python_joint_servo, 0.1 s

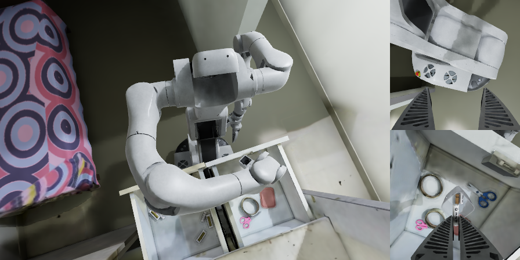R joints 32 -1 -110 -106 -5 20 56, 102 174 149, 20 15 -97, -58 81 0, 12. L joints 155 -4 -4 -111 72 -6 -22, -214 184 -268, 37 -15 -92, -90 -31 -31, 119. Base. Camera 20 -102 1055, -23 3 -97, 14 99 0
right.servo_j([0.557, -0.018, -1.929, -1.848, -0.094, 0.349, 0.985])
right.gripper.move(0.012)
left.servo_j([2.697, -0.064, -0.065, -1.934, 1.261, -0.113, -0.378])
left.gripper.move(0.119)
base.move(0.000, 0.000, 0.000)

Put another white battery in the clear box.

right.servo_j([0.563, -0.001, -1.934, -1.845, -0.094, 0.341, 0.978])
right.gripper.move(0.000)
